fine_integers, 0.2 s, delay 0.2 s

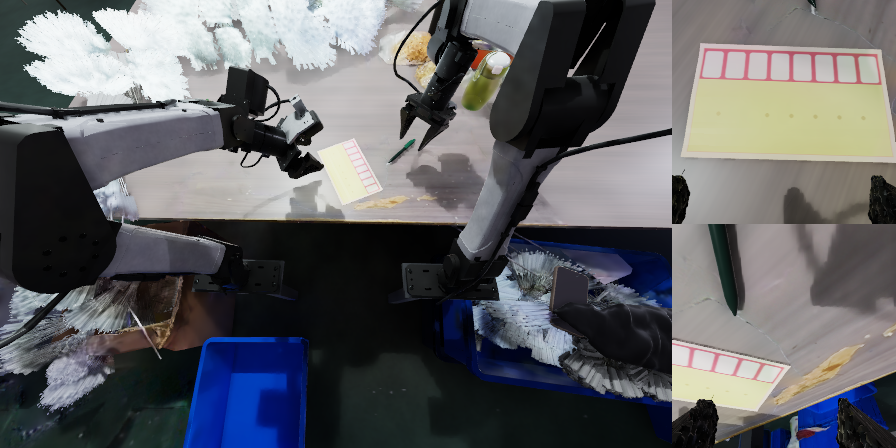R 329 -169 104, -29 26 -92, -70 -72 2, 56. L 283 77 106, 29 -65 -70, -91 -41 1, 84. Camera -78 -3 555, 37 4 -93, 3 -100 -3
32904,-16935,10374,-27381,11214,5590,5585,28349,7721,10584,21578,-13811,8897,8380

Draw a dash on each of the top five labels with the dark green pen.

32913,-16956,10666,-27380,11167,5466,5642,28362,7718,10592,21577,-13812,8901,8394
